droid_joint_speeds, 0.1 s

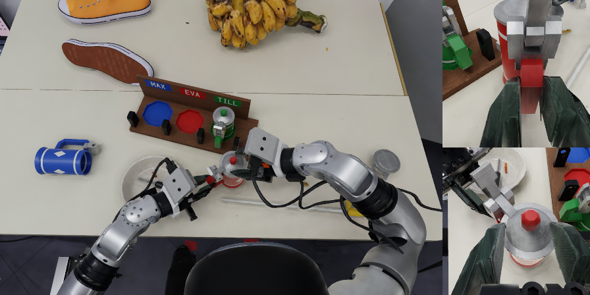R joints -55 -53 27 -24 58 59 30, 278 -14 128, 22 78 -58, 95 -30 -3, 39. L joints -9 52 -16 -32 -39 26 -26, 256 43 79, 46 -82 -33, -87 -49 0, 14. Camera 79 30 678, 39 -2 -92, -5 -100 0

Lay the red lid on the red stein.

[0.00, -0.32, -0.25, -0.06, 0.18, 0.04, 0.22, 0.51, 0.00, 0.00, 0.00, 0.00, 0.00, 0.01, 0.00, 1.00]
